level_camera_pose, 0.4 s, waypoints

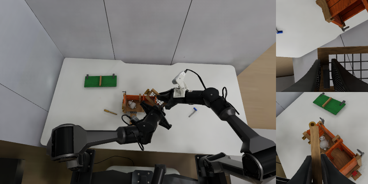R 109 704 301, -79 55 26, 53 41 75, 11. L 106 740 252, 35 68 64, -75 -21 63, 14. Camera 968, 1 91 42, 100 -1 0
R527676325421555526553541575011 L526685313535568564425479563014

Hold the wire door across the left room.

R527676325420555526552540575000 L526685313535567565425479563036
